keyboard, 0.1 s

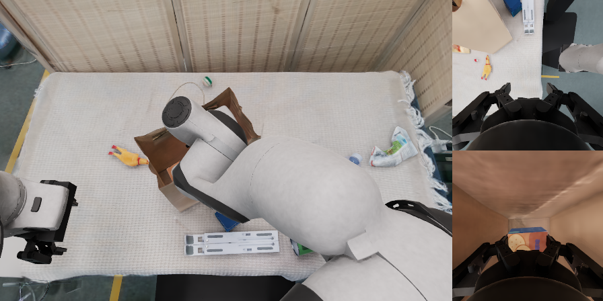R -15 779 330, 26 95 15, 50 0 -87, 78. L -331 580 77, 1 100 -4, -2 -4 -100, 85. Camera 871, -1 92 39, 100 1 0

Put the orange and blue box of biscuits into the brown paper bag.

R> d1 x40
